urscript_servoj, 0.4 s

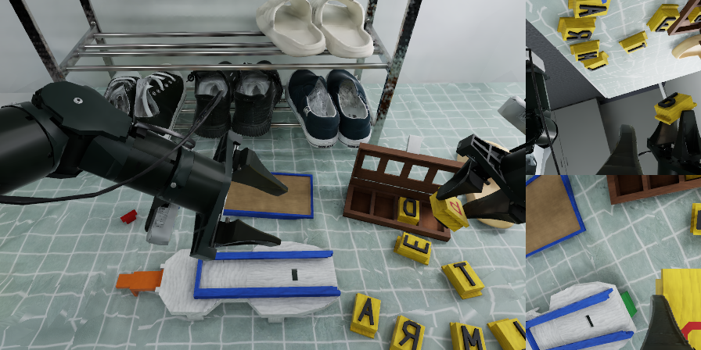R joints -1 72 -56 26 61 18, 276 -228 189, 31 35 -89, -42 -78 -45, 35. L joints -20 78 -57 -60 59 -70, 229 26 223, 3 -81 -59, 95 -17 27, 58. Camera 2 35 527, 69 0 -72, -1 -100 0
servoj([-0.0238, 1.2533, -0.9727, 0.4583, 1.0612, 0.3153]) # right
rq_move(160) # right
servoj([-0.3478, 1.3587, -0.9866, -1.0434, 1.0241, -1.2256]) # left
rq_move(100) # left

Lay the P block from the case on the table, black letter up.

servoj([0.0680, 1.2511, -0.8923, 0.7110, 1.0807, 0.2195]) # right
rq_move(255) # right
servoj([-0.2699, 1.2652, -0.8510, -1.1303, 1.0749, -1.3636]) # left
